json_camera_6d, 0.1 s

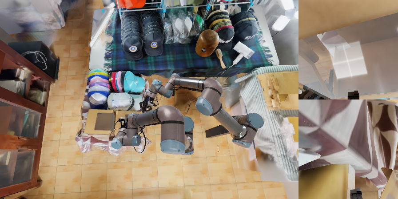R -61 121 1442, -43 87 25, 87 47 -16, 0. L -134 156 1345, 29 -48 83, -93 -34 12, 0. Camera 1456, 0 -31 -95
{"right": {"position": [-0.061, 0.121, 1.442], "rotation": [0.254, -0.146, 0.956, 0.867, 0.473, -0.157], "gripper": 0.000}, "left": {"position": [-0.134, 0.156, 1.345], "rotation": [-0.225, 0.809, 0.543, -0.932, -0.342, 0.123], "gripper": 0.000}}

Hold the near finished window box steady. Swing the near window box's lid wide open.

{"right": {"position": [-0.052, 0.130, 1.437], "rotation": [0.253, -0.143, 0.957, 0.868, 0.471, -0.159], "gripper": 0.000}, "left": {"position": [-0.134, 0.156, 1.345], "rotation": [-0.224, 0.809, 0.544, -0.932, -0.342, 0.124], "gripper": 0.000}}
